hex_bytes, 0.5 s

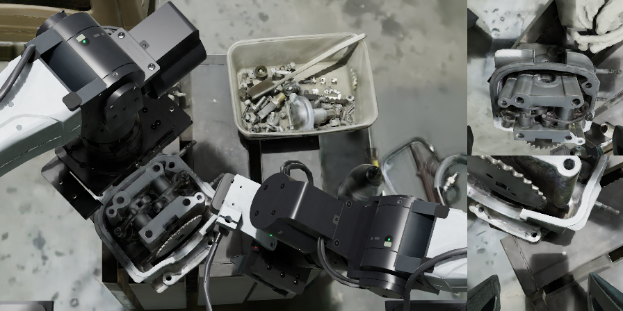R 67 860 165, -48 86 18, 37 1 93, 62. L -73 785 226, 5 100 -6, 71 1 71, 98. Camera 941, 5 95 29, 100 -5 0

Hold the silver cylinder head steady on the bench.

7B18137B6A179B260E8767958278737B44C286D000
